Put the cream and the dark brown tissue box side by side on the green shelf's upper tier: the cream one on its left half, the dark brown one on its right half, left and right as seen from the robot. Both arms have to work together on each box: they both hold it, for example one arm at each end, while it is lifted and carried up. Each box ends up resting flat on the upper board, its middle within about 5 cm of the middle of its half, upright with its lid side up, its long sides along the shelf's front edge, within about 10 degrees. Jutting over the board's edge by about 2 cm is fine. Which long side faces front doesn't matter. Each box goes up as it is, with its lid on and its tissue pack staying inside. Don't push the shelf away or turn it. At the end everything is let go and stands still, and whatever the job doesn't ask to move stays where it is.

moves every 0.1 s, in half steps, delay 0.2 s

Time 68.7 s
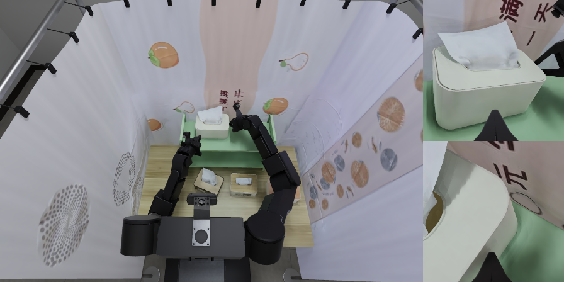C558 R519754434445572542577525558000e588736348 L486738403545519587588475460000e428780315

R432490499 L511510470502504498500
R463484484508496502500 L509512470
R495476470512496509500 L509514470
R525468433519498519500e549552434 L509512472500502500500
R548468406523502529500e569570399 L509512472
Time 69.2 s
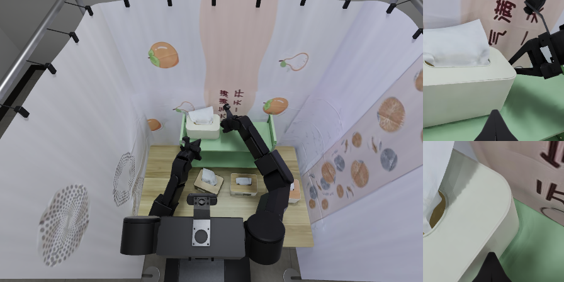C558 R510752431443569544576525560000e586740346 L486738398545516588588475459000e428782310

R539464382528500535500 L509516474500502500500
R524452375532496535500 L509512476
R513452390529496531500 L509514478
R510460408525498525500 L509510482500504500500
R507468426521498521500 L509512484
